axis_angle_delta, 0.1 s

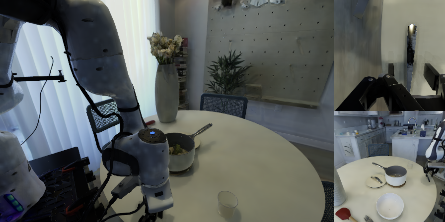R 350 -269 31, -2 2 -100, 90 45 -1, 45. Camera 188 -584 584, 52 76 -39, 82 -57 -2

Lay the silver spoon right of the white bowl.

position: 1.0 -1.0 -1.3; rotation: -0.74 -0.61 -0.29 1.5; gripper: 4.5
